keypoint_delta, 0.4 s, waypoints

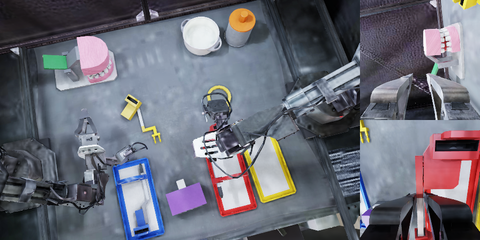R 84 791 104, -20 98 -4, 96 20 18, 9. L -254 740 201, -14 5 99, -18 98 -7, 21. Camera 887, 0 97 24, 100 1 0

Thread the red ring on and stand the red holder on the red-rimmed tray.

R511526471524506509508499507 L500500500499504500501496500
